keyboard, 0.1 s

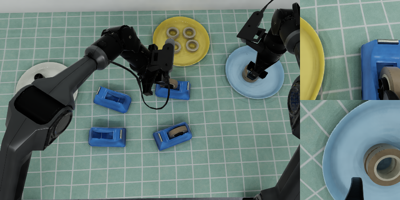R 337 782 408, 0 100 4, 59 -3 81, 72. L 64 789 362, 59 81 -5, -11 1 -99, 12. Camera 858, 3 93 36, 100 -3 0

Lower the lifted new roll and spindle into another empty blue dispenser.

L> d1 f2 x12
